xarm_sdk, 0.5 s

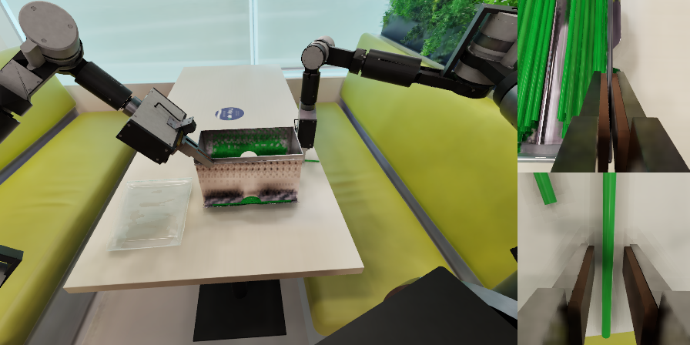R 633 -418 15, 0 0 -100, 83 -55 0, 15. L 559 -110 155, -26 -62 -74, -92 38 0, 2. Base. Head -27 40. Camera 127 -28 469, 70 -33 -64, -44 -90 -1
right.set_servo_cartesian([633.0, -418.0, 15.2, 180.0, 0.3, 56.4])
right.set_gripper_position(169)
left.set_servo_cartesian([559.2, -110.3, 155.0, 180.0, -42.1, -112.3])
left.set_gripper_position(22)
base.move(0.0, 0.0, 0.0)
head.move(-26.5, 39.8)

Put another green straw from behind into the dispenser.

right.set_servo_cartesian([632.6, -418.1, 13.5, 180.0, -0.1, 56.4])
right.set_gripper_position(0)
left.set_servo_cartesian([559.2, -110.4, 155.0, 180.0, -42.1, -112.3])
left.set_gripper_position(0)
head.move(-26.5, 39.7)
